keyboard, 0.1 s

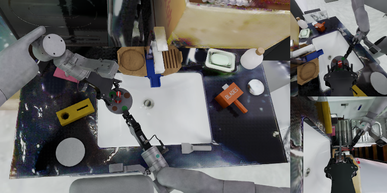R 37 793 221, -55 0 84, 0 -100 0, 30. L 2 732 275, 74 62 -24, -32 1 -95, 16. Camera 1012, 12 93 35, 99 -13 0

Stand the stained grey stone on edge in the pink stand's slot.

R> a1 w2 x1 L> x16
